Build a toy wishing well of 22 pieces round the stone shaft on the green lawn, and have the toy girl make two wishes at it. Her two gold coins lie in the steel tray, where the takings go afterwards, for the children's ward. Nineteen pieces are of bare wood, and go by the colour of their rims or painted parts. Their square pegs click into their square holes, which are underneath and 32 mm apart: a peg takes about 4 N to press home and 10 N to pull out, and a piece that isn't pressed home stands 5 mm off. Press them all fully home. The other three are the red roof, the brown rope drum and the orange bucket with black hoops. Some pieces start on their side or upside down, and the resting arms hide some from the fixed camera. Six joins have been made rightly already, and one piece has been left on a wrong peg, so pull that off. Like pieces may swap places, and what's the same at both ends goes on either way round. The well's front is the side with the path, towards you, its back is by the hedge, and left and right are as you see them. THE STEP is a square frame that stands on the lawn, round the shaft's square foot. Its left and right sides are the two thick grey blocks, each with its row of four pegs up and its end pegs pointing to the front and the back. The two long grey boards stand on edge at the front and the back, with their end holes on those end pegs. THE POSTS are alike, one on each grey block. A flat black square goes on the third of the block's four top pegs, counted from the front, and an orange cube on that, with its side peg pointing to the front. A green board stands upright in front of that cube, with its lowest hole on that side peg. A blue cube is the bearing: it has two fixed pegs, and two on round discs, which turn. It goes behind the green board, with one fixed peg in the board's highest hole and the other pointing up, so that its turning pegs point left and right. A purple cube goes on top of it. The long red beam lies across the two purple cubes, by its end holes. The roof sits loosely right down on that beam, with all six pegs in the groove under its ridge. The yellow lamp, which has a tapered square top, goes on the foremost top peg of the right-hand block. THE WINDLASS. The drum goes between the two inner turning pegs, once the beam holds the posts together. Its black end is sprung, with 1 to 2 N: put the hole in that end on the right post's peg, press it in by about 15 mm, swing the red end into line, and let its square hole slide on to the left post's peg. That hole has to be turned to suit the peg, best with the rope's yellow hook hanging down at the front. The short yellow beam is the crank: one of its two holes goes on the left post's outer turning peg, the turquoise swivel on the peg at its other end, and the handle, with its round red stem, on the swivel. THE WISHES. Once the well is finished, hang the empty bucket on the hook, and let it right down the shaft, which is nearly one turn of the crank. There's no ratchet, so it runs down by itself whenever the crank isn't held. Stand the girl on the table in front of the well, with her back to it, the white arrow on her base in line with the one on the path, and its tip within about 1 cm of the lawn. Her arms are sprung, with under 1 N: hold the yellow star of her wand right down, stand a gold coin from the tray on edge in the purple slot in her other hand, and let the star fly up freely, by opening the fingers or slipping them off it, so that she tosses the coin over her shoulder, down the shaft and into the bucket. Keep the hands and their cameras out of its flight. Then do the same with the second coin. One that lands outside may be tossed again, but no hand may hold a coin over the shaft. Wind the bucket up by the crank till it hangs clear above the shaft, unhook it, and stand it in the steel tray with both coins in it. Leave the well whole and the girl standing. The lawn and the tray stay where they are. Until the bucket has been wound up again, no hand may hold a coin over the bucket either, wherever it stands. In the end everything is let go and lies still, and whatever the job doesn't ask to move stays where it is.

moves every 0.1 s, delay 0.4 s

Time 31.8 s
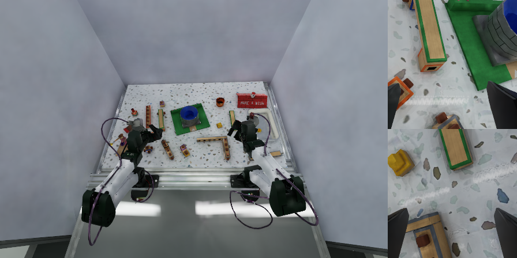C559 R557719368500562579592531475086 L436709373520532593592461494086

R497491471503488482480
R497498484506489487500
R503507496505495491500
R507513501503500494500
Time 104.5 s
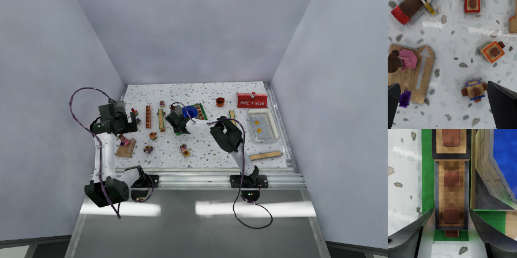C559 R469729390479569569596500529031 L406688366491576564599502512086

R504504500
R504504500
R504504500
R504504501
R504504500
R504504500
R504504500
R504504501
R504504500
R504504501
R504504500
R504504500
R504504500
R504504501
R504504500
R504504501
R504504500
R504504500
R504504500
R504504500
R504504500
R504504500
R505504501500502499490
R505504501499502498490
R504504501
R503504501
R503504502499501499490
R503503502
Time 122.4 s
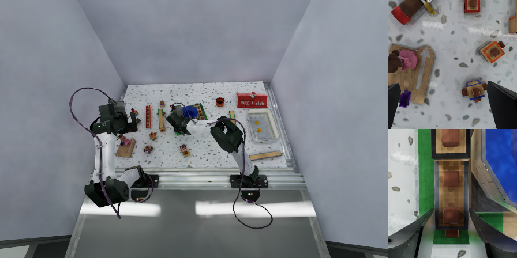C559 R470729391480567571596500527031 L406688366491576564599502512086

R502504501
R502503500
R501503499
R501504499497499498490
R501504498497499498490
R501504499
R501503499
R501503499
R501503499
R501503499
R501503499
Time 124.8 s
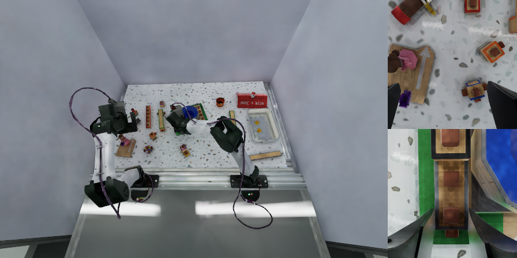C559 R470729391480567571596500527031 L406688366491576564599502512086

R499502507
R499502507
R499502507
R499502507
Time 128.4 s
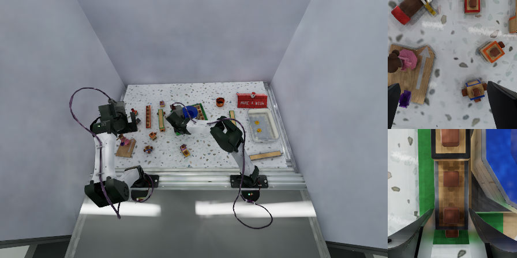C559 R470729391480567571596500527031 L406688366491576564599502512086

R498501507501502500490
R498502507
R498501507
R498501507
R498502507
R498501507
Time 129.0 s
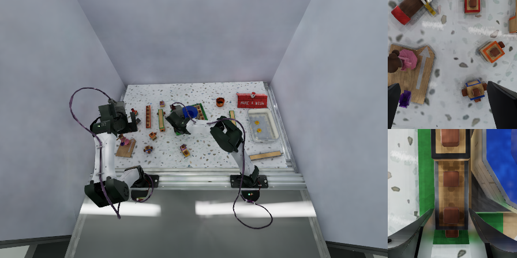C559 R470729391480568571596499527031 L406688366491576564599502512086

R498501507
R498502507
R498501507
R498501507
R498502507
R500501495499500500490
R502500483497498500490
R502500484
R503500487
R502499488
R502499488497499499490
R500501490
R499503493
R500504496
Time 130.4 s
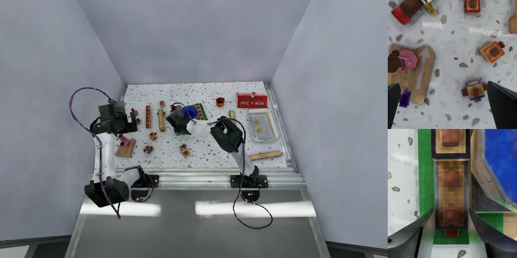C559 R470729391480567571596500527031 L406688366491576564599502512086

R500504500498500499490
R500504500
R500504499
R499504498
R499504498
R499504498
R499504498
R499504498
R499504498
R499504498
R499504498
R499505497497499499490
R499506497497499498490
R499505499497499498490
R498504501498500499490
R500503498
R503503496
R501504499
R500505502499501499490
R499503505500501499490
R498502507501502500490
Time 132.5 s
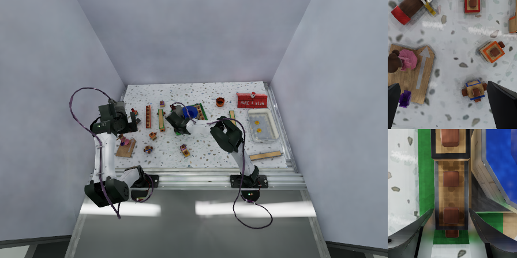C559 R470729391480568571596500527031 L406688366491576564599502512086

R497502506
R497502506
R497502506
R498502506
R498502506
R498502506
R498502506
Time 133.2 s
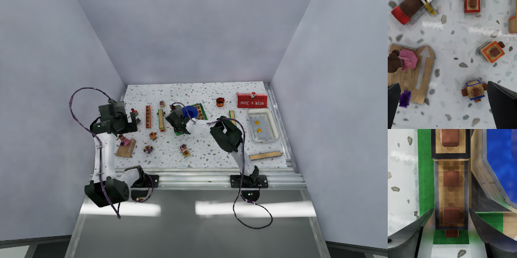C559 R470729391481568571596499527031 L406688366491576564599502512086

R498502506
R498502506
R498502506
R498501504501501501490 L506499517506504499500
R500500502500501500490 L511498535512508497500
R500500501 L518496559520514496500
R501499500 L524496576525519494500
R504493494 L531496585529524493500
R508487487 L535493588533527493500
R506483477500501501490 L540497579534529494500
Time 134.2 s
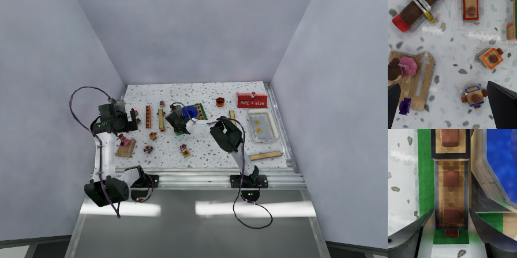C559 R470729391481568571596499527031 L406687370492573568599501510086

R505479470500500502490 L545499569534531495500
R498482480 L549500554534532497500
R491485494500498503490 L551500543534533498500
R491488509501500504490 L551501528533532498500
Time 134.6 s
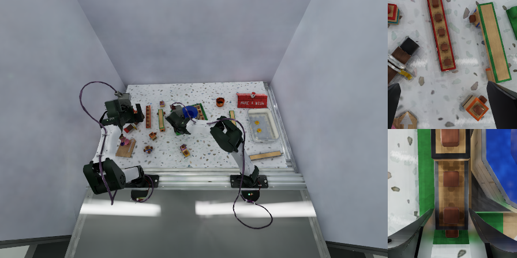C559 R470729390480568571596500527031 L412692391511559580599492493086

R493490516501500504490 L551502517532532499500
R492490514501500505490 L548504504528530499500
R491490513501500505490 L545505495526528500500
R492490511501500505490 L539505489521524500500
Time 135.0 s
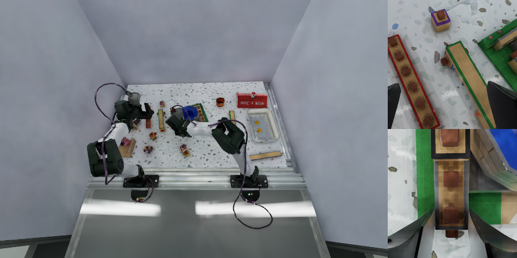C559 R472729385482569570596497527031 L423700406535539585593490466086

R492489511502501505490 L534506486518520501500
R492489510502501505490 L526507486512515500500
R492490510502500505490 L520510487507511500500
R492490510502500505490 L514506490504508500500
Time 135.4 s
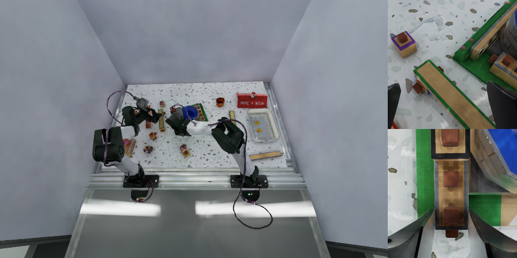C559 R472729386482570570596497528031 L434708407557522579582495443086

R492489510502500505490 L511502493503506501500
R492490510502500505490 L509500494503505501500
R492490510502500505490 L509500494502504501500
R492490510502501505490 L508500494502504501500
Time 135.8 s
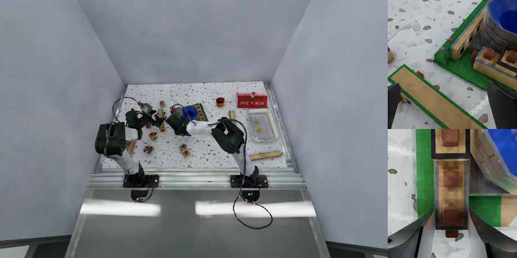C559 R472729386482570570596497528031 L440712404565516574575499434086

R492490510502500505490 L508501494502504501500
R492490510502500505490 L508501494502504501500
R492489510502500505490 L508501494502504501500
R492489510502500505490 L508501494501504501500
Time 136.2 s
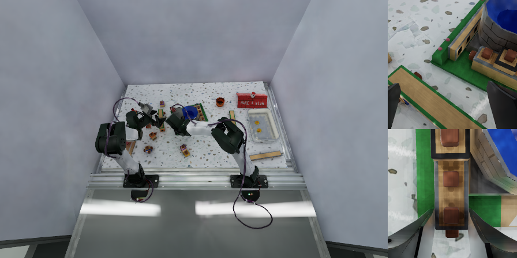C559 R472729386482570570596497528031 L440712404566515573574500433086

R492490510502500505490 L507501494501504501500
R492490510502500505490 L507502494501503500500
R492490510502500505490 L505502495
R492490510502501505490 L505502495
R492490510502500505490 L505501496
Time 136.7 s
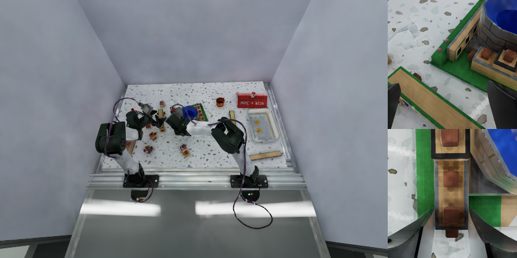C559 R472729386482570570596497528031 L441712404567514573574500432086

R492490510502500505490 L505502496
R492490510502500505490 L505502496
R492490510502500505490 L505502496
R492490510502501505490 L505502496
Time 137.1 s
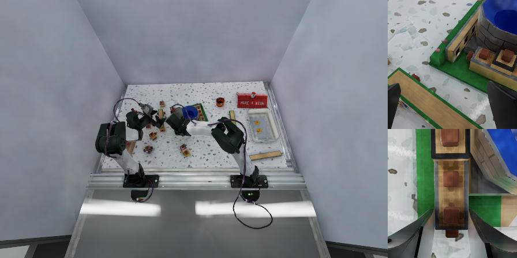C559 R472729386482570570596497528031 L441712404567514573573501432086

R492490510502501505490 L504502496
R492490510502500505490 L504502496
R492490510502500505490 L504502496
R492489510502500505490 L504502496
R492490510502500505490 L504502496
R492490510502500505490 L503502497
R492490510502500505490 L503501497
R492490510502501505490 L503501497
R492490510502500505490 L503501497
R492489510502500505490 L503501497
R492490510502500505490 L503502497
R492490510502500505490 L502501498
R492490510502500505490 L502501499
R492490510502500505490
R492490510502500505490
R494492507501500504490
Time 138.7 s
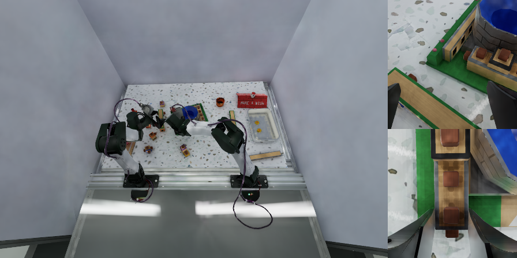C559 R472729386482570570596497528031 L442713403568514572573501431086

R498497503500500501490
R500500500500500500490
hold
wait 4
R499491502501500501490
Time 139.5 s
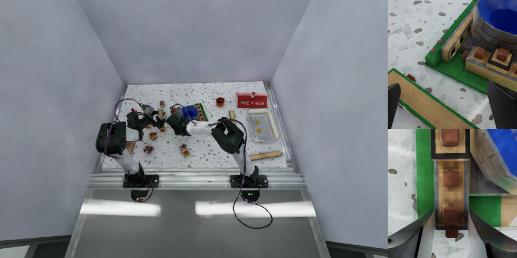C559 R472729386482570570596497528031 L442713403569514572572501431086

R499482503502500503490
R497476505503501504490
R496471506504501505490
R495467508505501506490
R493463509506502507490
R493463509506502507490
R493463509506502507490
R493463509506502507490
R493463509506502507490
R493464509506502507490
R493465510507502507490
R494469509507501507490
R492476508506500507490
R492481507505500506490
R492483507504500506490
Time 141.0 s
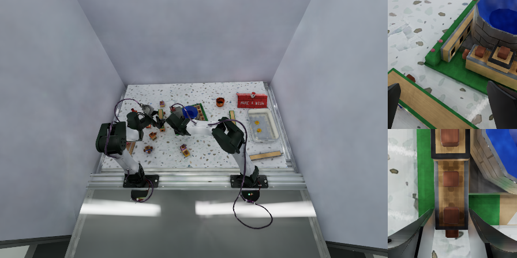C559 R472727386482570570596497528031 L442713403569514571572501431086

R492483507504500506490
R492483507504500506490
R492483507504501506490
R492483507504501506490
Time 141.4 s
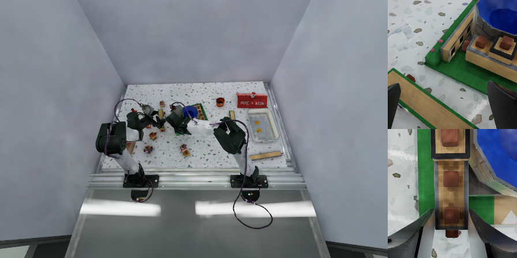C559 R472724387482568571596497527031 L442713403569514571572501431086

R491483507504501506490
R492483507504501506490
R492483507504501506490
R492483507504501506490
R492484506504501506490
R492483507504501506490
R492483507504501506490
R492483507504501506490
R492484507504501506490
R492484507504501506490
R492484506504500506490
R492485506504500506490
R492485506504500506490
R488491506502500508490
R484496506500500509490
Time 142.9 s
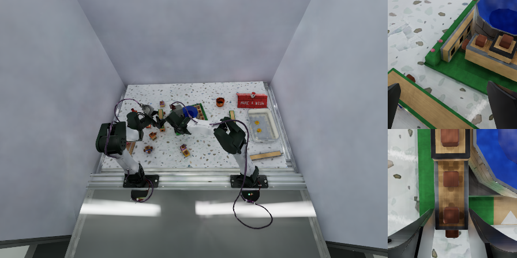C559 R472723387482568571596497527031 L442713403569514571572501431086

R487503507500499508490
R490511507500499506490
R490515506500499505490
R491519506500499504490
R489518506500499504490
R487517507500499504490
R488516505499498503490
R488514504499498503490
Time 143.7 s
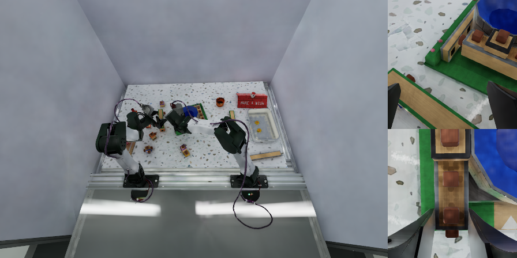C559 R471722389481567572596499526031 L442713403569514571572501431086

R489511503499498503490
R489510502499498503490
R489510502499498503490
R489510502499498503490
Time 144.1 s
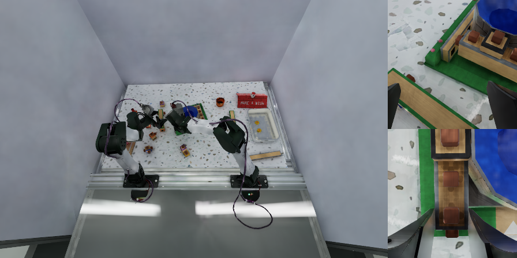C559 R471724390481566572597500526031 L442713403569514571572501431086

R489510502499498503490
R489510502499498503490
R490509501500498503490
R491506500500498503490
R492501500500498504490
R492499500500498504490
R492499500500498504490
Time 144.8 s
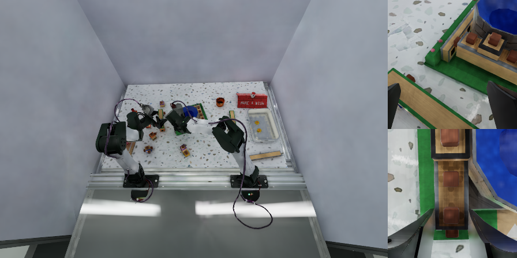C559 R471725391481567572597500526031 L442713403569514571572501431086

R492499500500498503490
R492499500501498503490
R492499500501499503490
R492499500501499503490
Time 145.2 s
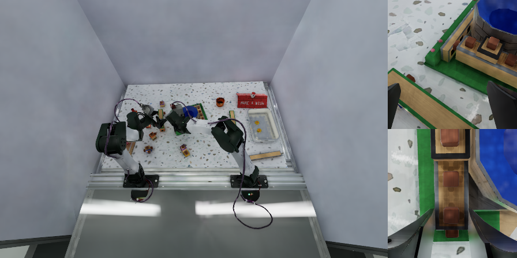C559 R470726391481567572597500526031 L442713403569514571572501431086

R493499500501499503490
R493499500501499503490
R493499500501499503490
R493499500501499503490
R493499500501499503490
R493499501501499503490
R494499501501499503490
R494499501501499503490
R494499501501499503490
R495499501501499503490
R495499501501499503490
R495499501501499503490
R494494498499498503490
R494489496498497502490
R496493495498497502490
R498497495498497502490
R502505495498498500490
R503512495498499498490
R504514495498499498490
R505514495498499497490
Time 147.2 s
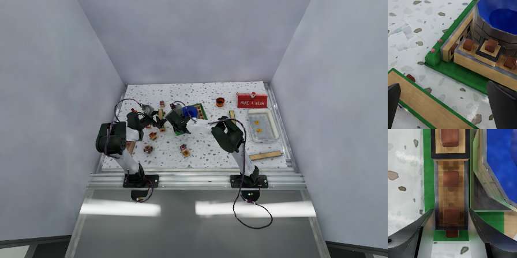C559 R469726390478568570596502527031 L442713403569514571572501431086

R506514495498499497490
R506514495497499497490
R505509496498500497490
R503503498499500498490
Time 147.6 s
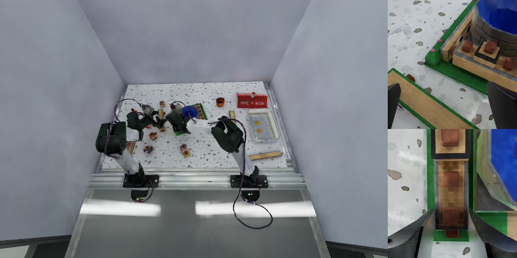C559 R468726390477567570596503528031 L442713403569514571572501431086

R503503497
R503503498
R503503498
R504503498
